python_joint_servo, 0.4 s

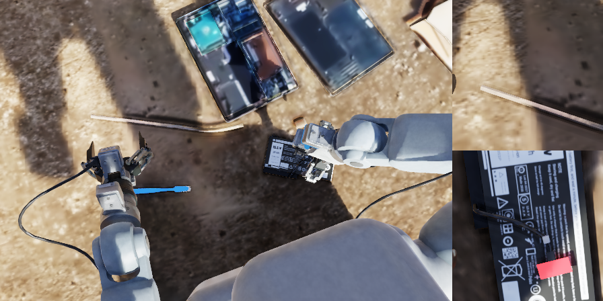R joints -38 31 -52 105 48 -41 8, 261 -201 77, 14 17 -98, 80 -60 1, 101. L joints 92 -76 -29 -116 -11 30 1, 426 207 242, 82 -13 -56, -14 -99 2, 101. Camera 130 62 1452, 15 -6 -99, -35 -94 0
right.servo_j([-0.658, 0.546, -0.902, 1.830, 0.844, -0.724, 0.137])
right.gripper.move(0.101)
left.servo_j([1.598, -1.330, -0.501, -2.026, -0.197, 0.516, 0.021])
left.gripper.move(0.101)

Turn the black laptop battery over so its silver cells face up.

right.servo_j([-0.600, 0.578, -0.983, 1.781, 0.830, -0.721, 0.111])
